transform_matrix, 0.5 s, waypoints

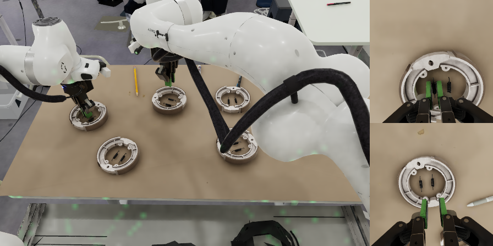R 599 67 94, -1 0 -100, 92 -38 -1, 17. L 525 357 16, 0 0 -100, -67 -74 0, 6. Camera -124 -6 705, 66 2 -75, 1 -100 -2
right matrix: 0.383 0.924 -0.010 0.599 0.924 -0.383 -0.002 0.067 -0.006 -0.008 -1.000 0.094; gripper: 0.017
left matrix: 0.745 -0.668 0.001 0.525 -0.668 -0.745 -0.002 0.357 0.002 0.001 -1.000 0.016; gripper: 0.006

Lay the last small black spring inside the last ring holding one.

right matrix: 0.383 0.924 -0.009 0.600 0.924 -0.383 -0.003 0.067 -0.006 -0.008 -1.000 0.093
left matrix: 0.742 -0.670 0.001 0.524 -0.670 -0.742 -0.002 0.357 0.002 0.000 -1.000 0.032; gripper: 0.017
